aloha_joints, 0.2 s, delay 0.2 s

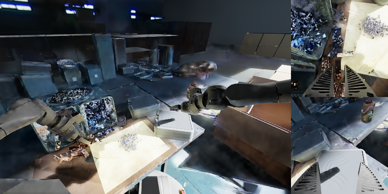R joints 18 -67 -129 -120 125 3 -39, 383 -204 169, 68 14 -72, -5 -97 -23, 119. L joints 76 64 12 -98 -14 51 -57, 254 382 43, 30 -29 -91, -70 -72 0, 30. Base. Camera -236 24 636, 87 0 -50, 0 -100 0
[1.322, 1.116, 0.215, -1.708, -0.243, 0.896, -1.003, 0.25, 0.313, -1.163, -2.251, -2.095, 2.178, 0.054, -0.682, 0.99, 0.000, 0.000, 0.000]

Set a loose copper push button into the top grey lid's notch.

[1.321, 1.097, 0.232, -1.678, -0.232, 0.869, -0.993, 0.25, 0.313, -1.163, -2.251, -2.095, 2.178, 0.054, -0.682, 0.99, 0.000, 0.000, 0.000]
